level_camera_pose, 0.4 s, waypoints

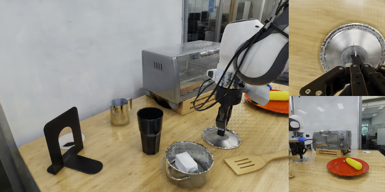R 249 372 529, 0 100 0, -54 0 -84, 3. Camera 396, -1 41 91, 100 2 0
R562593382500600500446500416003

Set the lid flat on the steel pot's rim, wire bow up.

R560579380500600500446500416000
